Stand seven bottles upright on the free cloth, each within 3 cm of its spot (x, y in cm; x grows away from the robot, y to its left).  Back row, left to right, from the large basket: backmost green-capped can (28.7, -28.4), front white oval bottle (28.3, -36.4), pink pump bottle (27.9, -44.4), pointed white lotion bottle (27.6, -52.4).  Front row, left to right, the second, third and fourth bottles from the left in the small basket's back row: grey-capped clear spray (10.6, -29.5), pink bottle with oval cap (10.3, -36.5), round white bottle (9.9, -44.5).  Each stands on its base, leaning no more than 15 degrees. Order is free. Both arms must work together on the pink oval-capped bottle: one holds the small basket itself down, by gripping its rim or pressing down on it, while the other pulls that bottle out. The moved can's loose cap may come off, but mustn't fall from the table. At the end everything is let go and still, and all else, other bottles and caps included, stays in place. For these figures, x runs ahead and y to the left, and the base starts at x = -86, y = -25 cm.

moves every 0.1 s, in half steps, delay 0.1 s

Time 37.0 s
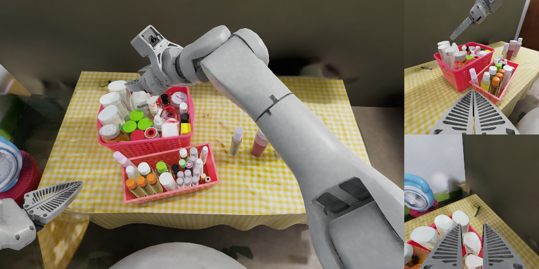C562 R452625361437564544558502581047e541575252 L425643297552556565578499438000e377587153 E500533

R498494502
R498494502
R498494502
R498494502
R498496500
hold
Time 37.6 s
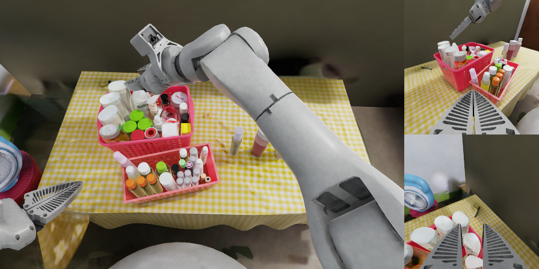C562 R452624362437564544558502581047e540574252 L425643297552556565578499438000e377587153 E500533

hold
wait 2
R500518502
R500538502
R498548500
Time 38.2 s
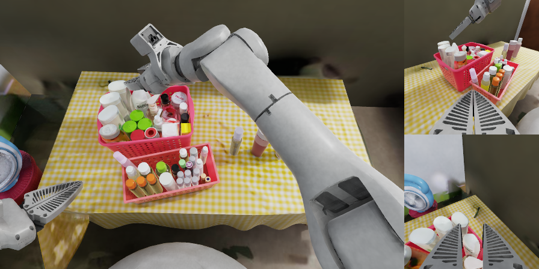C562 R452626362437564544558501581047e540575252 L425643297552556565578499438000e377587153 E500533

R498546498
R498538496
R498536496
R498534496
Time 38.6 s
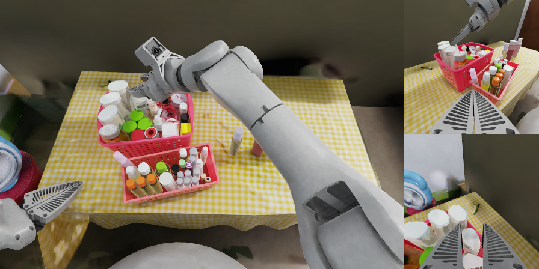C562 R452632363437564544558501581047e538576251 L425643297552556565578499438000e377587153 E500533

R498532496
R498520496
R498510496
R498504496
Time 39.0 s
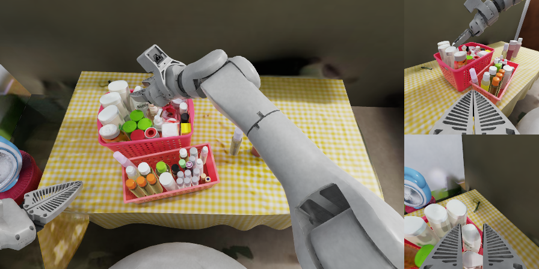C562 R452637363437564544558501581047e537577250 L425643297552556565578499438000e377587153 E500533

R498504496
R500502498
R500502498
hold
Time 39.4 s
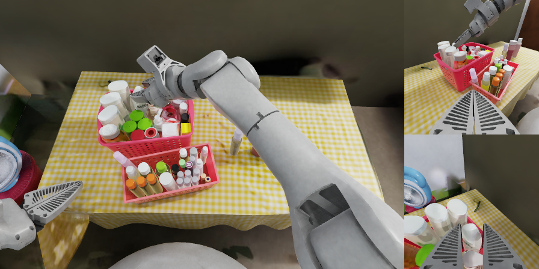C562 R452638362437564544558502581047e537577250 L425643297552556565578499438000e377587153 E500533

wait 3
R500498500500502500495
R500498500500502500495
R504502500500502500491
R504500502500500502491
R502498500500500502491
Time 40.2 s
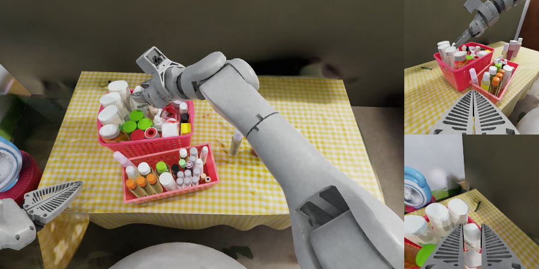C562 R452638362437564544558501581038e537578250 L425643297552556565578499438000e377587153 E500533

R500498502500500500491
R500498502500500500495
R498498500500500500491
R498498500500500500495
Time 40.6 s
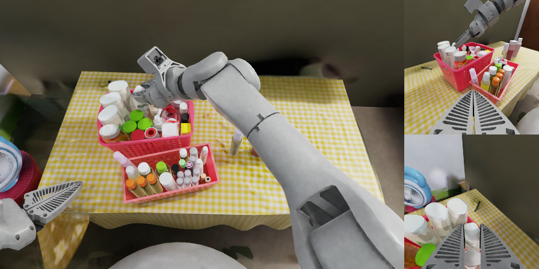C562 R452638362437564544558502581035e537578250 L425643297552556565578499438000e377587153 E500533

R498498500500500500495
R500468500500500500495
R498438500500500500506
R500404502
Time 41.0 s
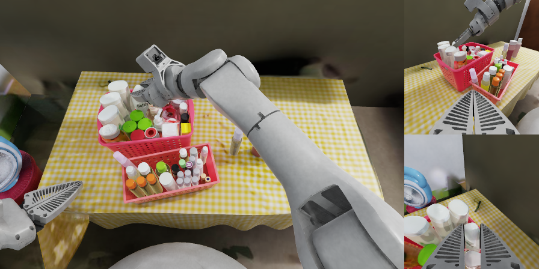C562 R452635362437564544558502581035e538577250 L425643297552556565578499438000e377587153 E500533

R502390502
R502382504
R500380502
R510382501
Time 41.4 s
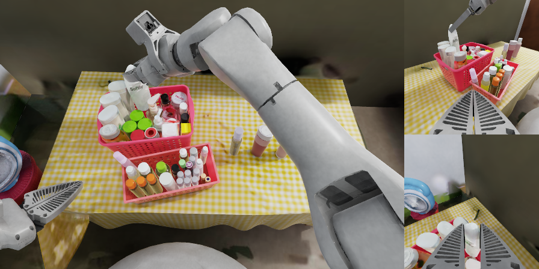C562 R452617362437564544559502581035e540572254 L425643297552556565578499438000e377587153 E500533

R520384502500502502500
R572422508500512500500
R614458509502518500500
R646496512500520498500
